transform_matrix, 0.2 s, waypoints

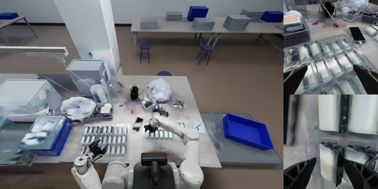R 410 -11 40, -10 27 -96, -3 -96 -27, 50. L 259 394 174, 76 -32 -56, -37 -93 2, 80. Camera -46 59 1202, 64 0 -76, 1 -100 0
right matrix: 0.995 -0.029 -0.095 0.410 -0.003 -0.964 0.267 -0.011 -0.100 -0.265 -0.959 0.040; gripper: 0.050
left matrix: 0.525 -0.375 0.764 0.259 -0.194 -0.927 -0.321 0.394 0.829 0.020 -0.559 0.174; gripper: 0.080

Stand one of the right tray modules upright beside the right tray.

right matrix: 0.995 -0.030 -0.094 0.409 -0.005 -0.965 0.263 -0.008 -0.099 -0.261 -0.960 0.041
